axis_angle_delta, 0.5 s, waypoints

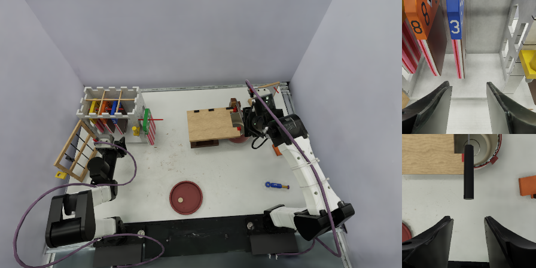R 304 -234 294, 64 2 -77, 4 -100 0, 37. L 375 317 154, 100 -6 -1, -6 -100 0, 41. Camera -99 -21 995, 49 -3 -87, -7 -100 -1

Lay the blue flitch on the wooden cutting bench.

right position: 0.0 0.0 0.0; rotation: -0.11 -0.43 -0.90 0.1; gripper: 3.8
left position: 5.4 1.3 -0.2; rotation: -0.51 -0.22 0.83 0.4; gripper: 4.1
